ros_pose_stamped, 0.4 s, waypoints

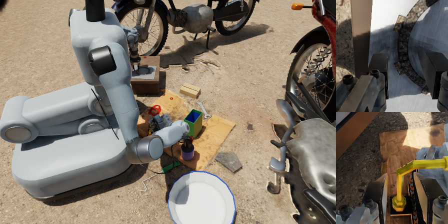R 168 -26 118, -37 73 -57, 90 45 -1, 29. L 223 535 187, 0 0 -100, 97 -26 0, 28. Camera -20 -871 1109, 24 66 -71, 94 -35 0
right_pose: {position: {x: 0.1680, y: -0.0258, z: 0.1181}, orientation: {x: -0.468, y: -0.753, z: -0.240, w: 0.395}}
right_gripper: {position: 0.0287}
left_pose: {position: {x: 0.2231, y: 0.5348, z: 0.1871}, orientation: {x: -0.794, y: -0.608, z: -0.001, w: 0.002}}
left_gripper: {position: 0.0276}

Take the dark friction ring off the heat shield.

right_pose: {position: {x: 0.1677, y: -0.0259, z: 0.1181}, orientation: {x: -0.469, y: -0.753, z: -0.240, w: 0.395}}
right_gripper: {position: 0.0000}
left_pose: {position: {x: 0.2229, y: 0.5349, z: 0.1851}, orientation: {x: -0.794, y: -0.608, z: -0.001, w: 0.002}}
left_gripper: {position: 0.0000}
